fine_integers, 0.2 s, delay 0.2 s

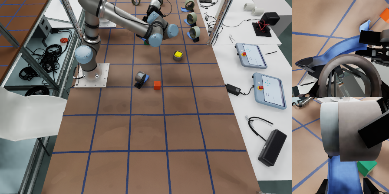R 451 -146 174, -47 58 -67, 73 68 9, 54. L 418 -94 229, -42 -72 -55, 56 -68 47, 80. Camera 430 -1154 989, -1 50 -86, 100 0 -1
45074,-14560,17411,-8957,-21782,-5117,5412,41751,-9368,22880,22238,4987,-8400,8008

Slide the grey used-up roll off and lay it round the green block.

45070,-14545,17413,-8946,-21788,-5122,1425,44165,-7214,23193,22247,5002,-8352,4010
